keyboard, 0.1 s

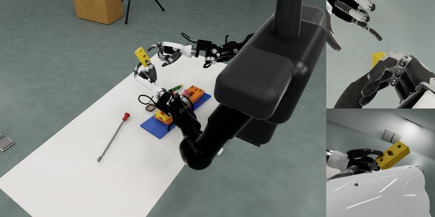R -32 556 983, -71 2 -70, -66 -35 66, 87, tips -34 88 226, -23 191 198, -40 120 158, -60 125 150, -80 130 142. L -81 547 946, -19 -74 64, -85 46 27, 19, tips 36 127 221, 32 163 207, 41 123 159, 61 128 151, 82 134 144. Camera 841, 0 65 76, 100 0 0

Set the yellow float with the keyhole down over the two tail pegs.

R> a3 r3 w1 i5 j1 z5 L> x19
